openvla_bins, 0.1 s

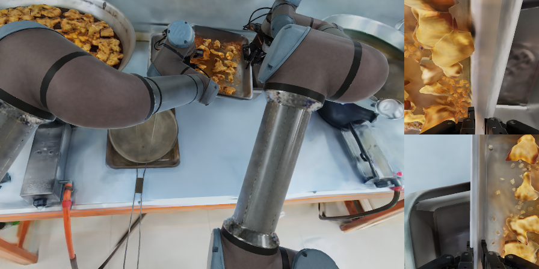R 196 -290 1094, -31 53 79, -95 -23 -22, 12. L -59 -317 1051, 1 -9 100, -100 -6 1, 12. Camera 829, 17 -56 -81

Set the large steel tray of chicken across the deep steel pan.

127 124 131 128 127 125 0 127 126 129 128 127 126 1
